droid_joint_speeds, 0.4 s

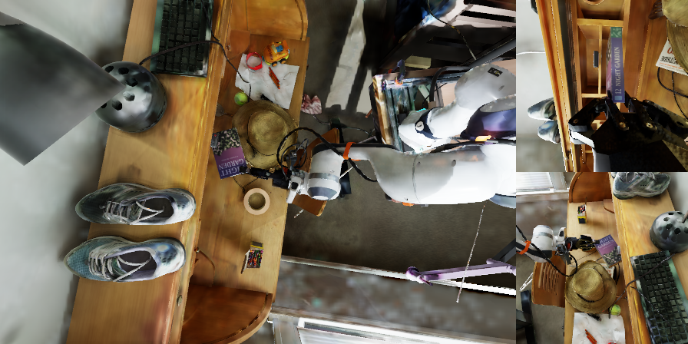R joints 44 41 -30 -109 -133 125 80, 766 90 197, 95 -33 -1, 0 1 -100, 27. Camera 718 148 944, -1 -6 -100, -99 12 0

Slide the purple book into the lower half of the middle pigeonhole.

[-0.37, 0.38, 0.07, 0.74, -0.01, 0.31, -0.11, 1.00]
